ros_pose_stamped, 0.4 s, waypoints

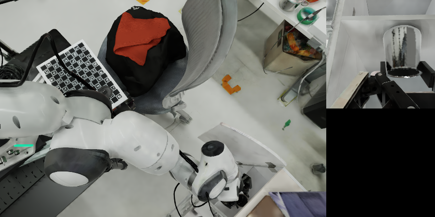R 706 440 63, 71 -2 -70, 1 100 -1, 56. Camera 392 309 950, -18 16 -97, 66 75 0
pose: {position: {x: 0.7062, y: 0.4395, z: 0.0631}, orientation: {x: 0.005, y: 0.923, z: -0.008, w: 0.385}}
gripper: {position: 0.0556}

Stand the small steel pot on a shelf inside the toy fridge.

pose: {position: {x: 0.7129, y: 0.4370, z: 0.0612}, orientation: {x: 0.017, y: 0.924, z: -0.008, w: 0.383}}
gripper: {position: 0.0157}
